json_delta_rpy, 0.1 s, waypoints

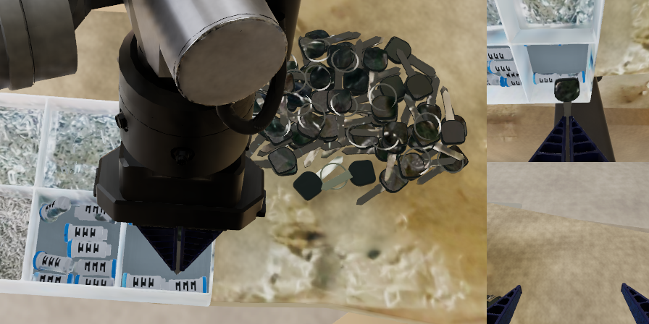R 542 -318 146, 80 21 -57, 26 -96 1, 103. L 284 19 91, -36 0 -93, 0 -100 -1, 6. Camera 151 7 854, 27 -4 -96, 5 -100 6

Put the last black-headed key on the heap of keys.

{"left": {"position": {"x": 10.1, "y": -7.4, "z": 1.1}, "rotation": {"roll": 0.1, "pitch": 0.4, "yaw": 0.1}, "grip": 0.00}}
